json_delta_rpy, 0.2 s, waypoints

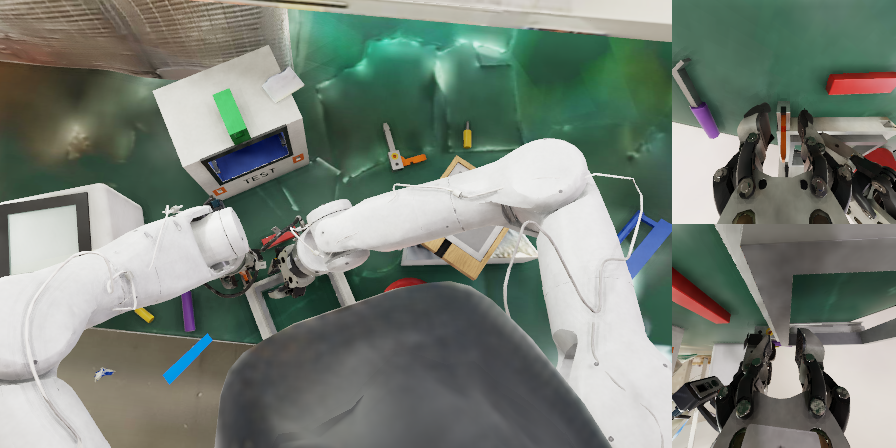R 308 70 44, -2 53 -85, -100 -5 0, 33. L 355 126 34, -6 0 -100, 5 -100 0, 35. Camera 179 -8 1038, 19 -7 -98, -34 -94 0

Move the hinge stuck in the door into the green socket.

{"right": {"position": {"x": -0.2, "y": -0.2, "z": -0.4}, "rotation": {"roll": 0.0, "pitch": 0.1, "yaw": 0.1}}, "left": {"position": {"x": -0.6, "y": 1.1, "z": -7.0}, "rotation": {"roll": 0.0, "pitch": -0.1, "yaw": -0.1}, "grip": 0.28}}
